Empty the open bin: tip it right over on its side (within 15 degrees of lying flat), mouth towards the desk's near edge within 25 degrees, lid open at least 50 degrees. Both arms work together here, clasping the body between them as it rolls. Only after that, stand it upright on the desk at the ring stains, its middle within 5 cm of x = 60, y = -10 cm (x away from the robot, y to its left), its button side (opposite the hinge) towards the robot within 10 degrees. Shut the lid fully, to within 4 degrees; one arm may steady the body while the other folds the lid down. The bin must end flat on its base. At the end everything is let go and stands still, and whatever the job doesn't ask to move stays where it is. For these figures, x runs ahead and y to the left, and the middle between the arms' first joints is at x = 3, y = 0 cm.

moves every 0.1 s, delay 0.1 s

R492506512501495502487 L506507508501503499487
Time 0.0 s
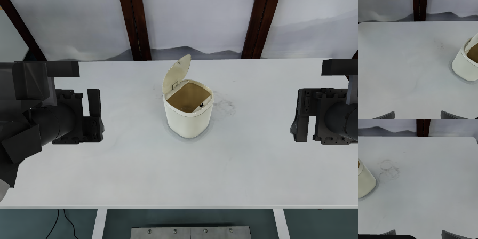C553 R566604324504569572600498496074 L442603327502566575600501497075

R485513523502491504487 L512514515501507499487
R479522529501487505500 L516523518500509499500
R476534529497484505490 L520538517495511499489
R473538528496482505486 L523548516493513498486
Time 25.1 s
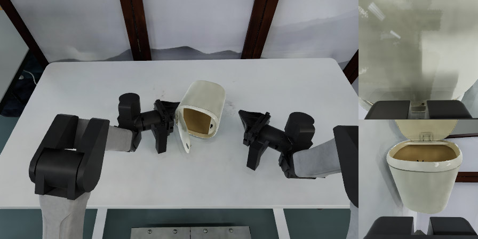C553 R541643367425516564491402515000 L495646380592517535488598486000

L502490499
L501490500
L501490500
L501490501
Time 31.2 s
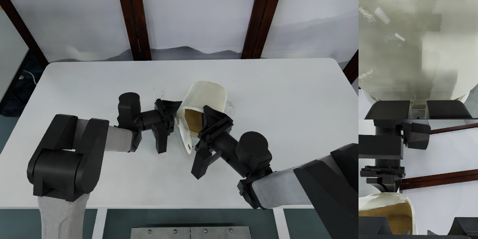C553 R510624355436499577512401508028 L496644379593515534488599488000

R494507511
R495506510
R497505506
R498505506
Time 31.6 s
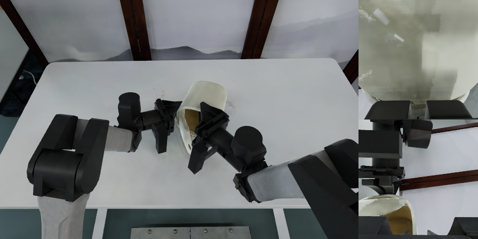C553 R508624359436499577512401509028 L496644379593515534488599488000

R497505507
R497505509
R497505507
R499505504500500500472
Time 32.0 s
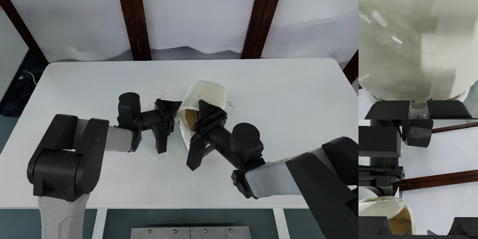C553 R507624361436499576512401509028 L496644379593515535488599488000

R499505502500500500472
R500504502500500500486
R500502502500500500492
R500502502500500500492
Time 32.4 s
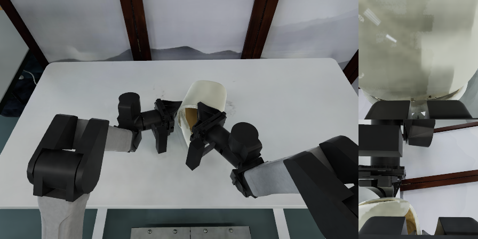C553 R507625361436500576512401510008 L496644379593516535488599488000

R500502502500500500492
R500502501
R501503500
R501503500
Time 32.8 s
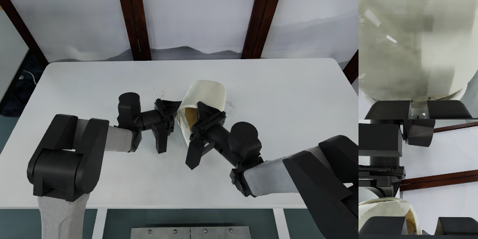C553 R507625361436499576512401509008 L496644379593516535488599488000

R501503500
R501502500
R501502500
R501502500
R501502500
R501502500
R500502500
R500502500
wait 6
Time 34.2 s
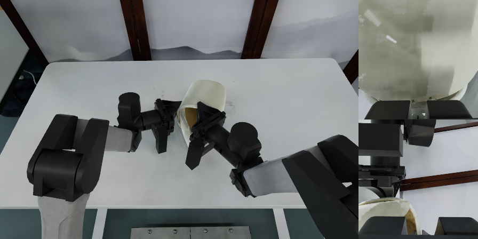C553 R507625362436499576512401509008 L496644379592516535488599488000

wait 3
L496498498
L491496496
R500497500 L487493492
R500494500 L483487492
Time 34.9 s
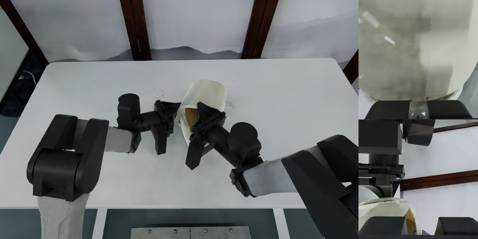C553 R507626362436500576512401509008 L495646378593516534488598486000

R500490500 L481479494
R500486500 L481476496504500500500
R500482499 L484478496503500500500
R501482498 L489484498
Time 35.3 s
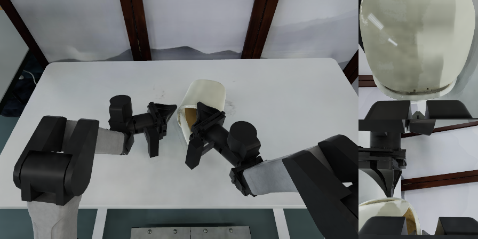C553 R507626362436501576511401511008 L490643375593516533488598486000

R501480498 L491487498
R501478498503500501492 L492488497
R501477498503500501492 L490487497
R501474499504500502492 L489485498502498500500
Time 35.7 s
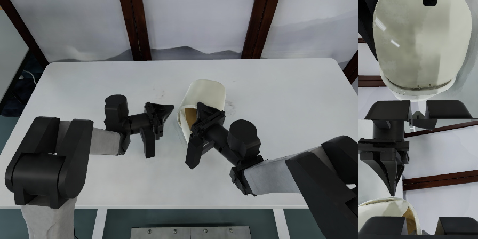C553 R507626362436503576510401513008 L488642373593516532488598485000

R501473499504500502492 L489484499
R501472499505500502492 L490486499
R500472499505500502492 L492488500
R500472499505500502492 L494489501
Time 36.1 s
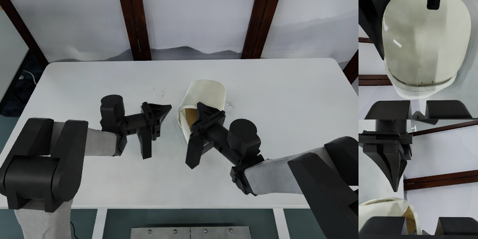C553 R507626362436504576510401514008 L486640372593516533489598485000

R500472499505500502492 L495490502
R501472499506500502492 L496490502
R501472499506500502492 L496490502
R500474499506500502492 L495490502
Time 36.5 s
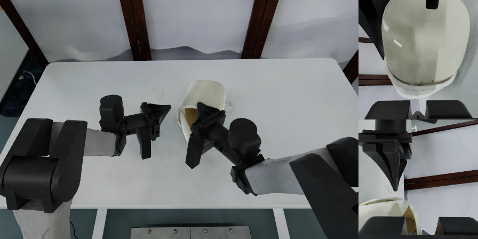C553 R507625362436505576510402514008 L486640372593516533489598485000

R500478499505500501492 L496491503
R500486500504500501492 L497495502
R500493501 L498499501
R500498501 L499501501
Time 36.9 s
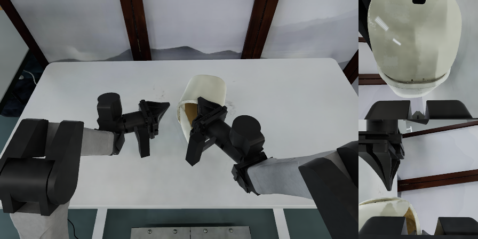C553 R507620361436501576512401511008 L485637372593515534489599487000

hold
hold
hold
hold
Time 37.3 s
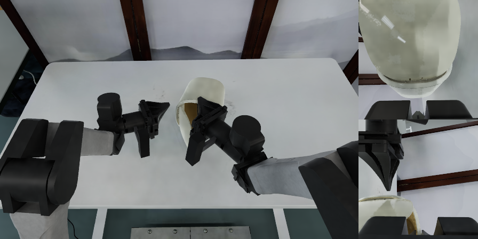C553 R507620361436500576512401510008 L485637372593515534489599487000

hold
hold
hold
hold
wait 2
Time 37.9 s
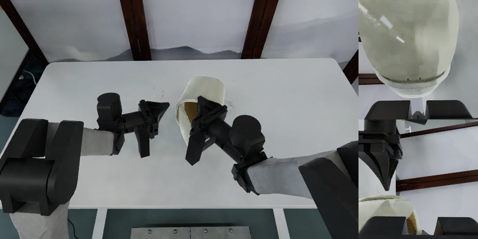C553 R507619361436499576512401509008 L485638373593515534489599487000

R500502500
R500502500
R503496503496504505493 L494496495495497498500
R506491505493508510493 L488491490490494496500
R510485508490511514493 L484487487485490493500
R512480508489513517493 L484483489483488491500
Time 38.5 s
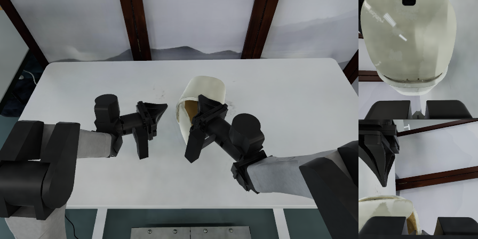C553 R508619363438500579516402512008 L482637371592516537490598482000

R511475507491513518493 L487486490481487490514
R511475506492512518493 L489491490479487490505
R512481505491511517493 L489494491478487489506
R512486505491511516493 L489495491478486489500
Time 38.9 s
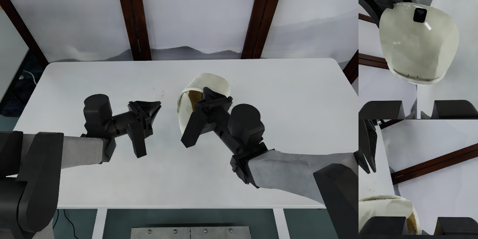C553 R512614366449500586531407518008 L478631367588515546501594466005

R512488505491511516493 L490496491478486489509
R513487505492511516493 L491497491477486489500
R513486504492511516493 L492497491478486489509
R514485505493511516493 L493496491479486489506
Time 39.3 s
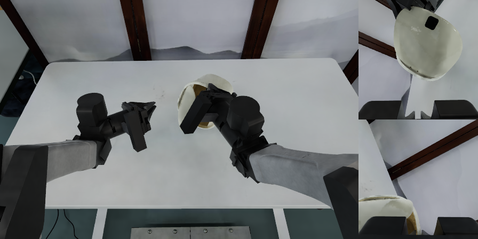C553 R515613369458503591544413523008 L475628364582518554515585449010

R515484505493511516493 L495496490479486489510
R516485505493511516493 L496497490479486489506
R516486504494511516493 L496497490479486489511
R516486505494511516493 L498497490479486489506
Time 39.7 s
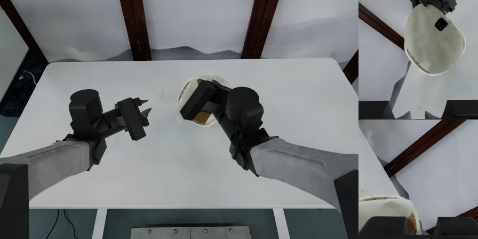C553 R517611370466506594556421525008 L471625362575523562531571437024

R519488505493512516493 L500497490480487489512
R519488505493512516493 L502494492481487489507
R519487505494512517493 L502491493482487488512
R519487505494512518493 L502486495483486488507
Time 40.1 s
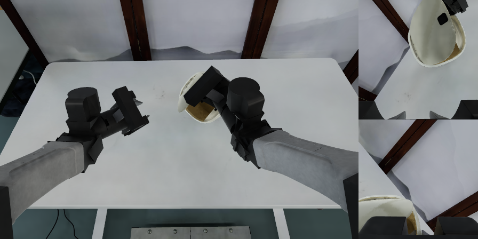C553 R522611373475511596567430525008 L469626357568532566546552428040

R519488505494513518493 L502480498485486488513
R519489504493513518493 L503475500486486489507
R519489504493513519493 L504474500487486489512
R520491505493514519493 L505475499487486489507
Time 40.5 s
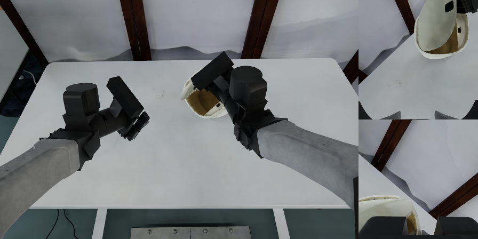C553 R527611375484517597578442523008 L467625353561541568560532427056

R521493505493515521493 L505476498487487489512
R520496505492516521493 L506477497487487489506
R520501505491516522493 L507476497489488489508
R519505505491516522493 L508476497490489490500
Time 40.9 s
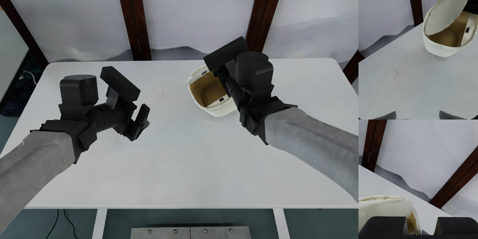C553 R533609377494524597589457516008 L466622350554550568572514432070

R518510505490516522493 L509476496493491491500
R517516505489516522493 L510477497495492492500
R515522505488516522493 L511479498498495494500
R514527505487516521493 L511481501501497496500
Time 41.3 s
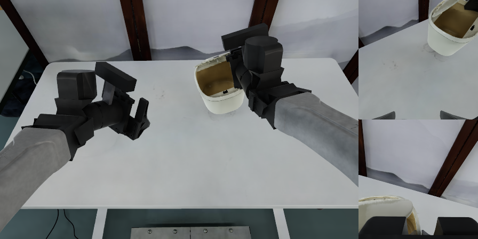C553 R539608378503532595597475506007 L467619346551554567579502439073

R509524504491513516493 L510484503502499497500
R507522503492512515493 L509486504502500498500
R506521501492511514493 L508487505
R507521501492511514493 L508487505502500498500
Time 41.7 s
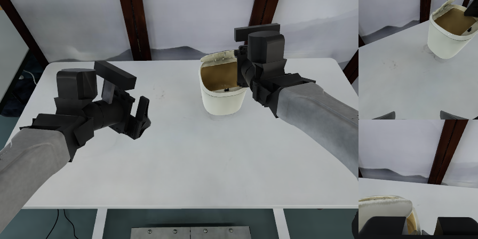C553 R542612379508541591599489496007 L467618345550554568580500440073

R506519502493509511493 L508486505503500498500
R505520501493509511493 L507489504
R503521500493509511493 L504494503
R504522499492509511493 L502496503
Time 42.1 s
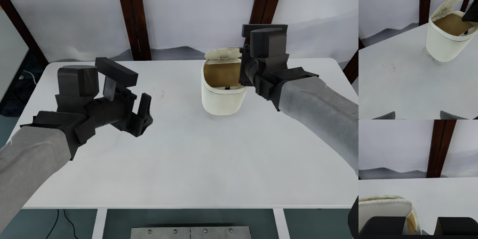C553 R544613379511546588599498489007 L469616346551553568580500440073

R504523499492509511493 L501497502
R503520500494507509493
R501517500495505507493
R500515500496504505493
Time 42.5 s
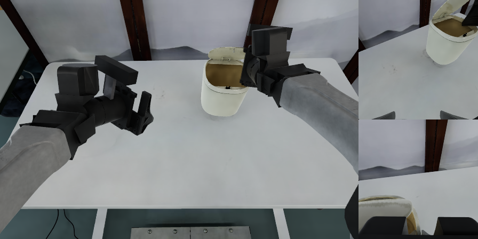C553 R545616379512551585599504483007 L469615347551552569580500441073

R499514500496503504493
R500515500496503503493
R500516499496502503493
R500514499496502502493
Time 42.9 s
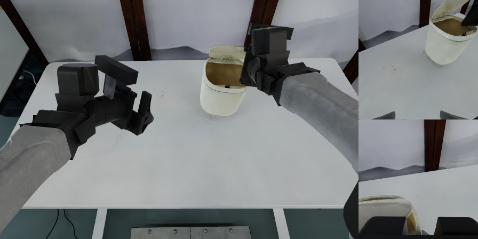C553 R545616379513552585598506482007 L469615347551551569580500441073

R500510498497501502493
R500504499
hold
hold
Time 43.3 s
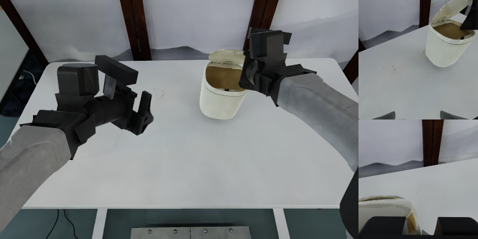C553 R545620379513555583598507480007 L469615347551551569580500441073

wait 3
R501502500500500497493
R501505500500500495493
R502510499499499492493
R504515499498499490493
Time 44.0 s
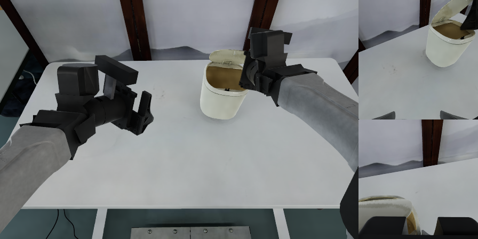C553 R546620379514555583598506480007 L469615347551551569580500441073

R505516499498500491493
R504520497497500491493
R502521496497500492493
R501522495496500493493
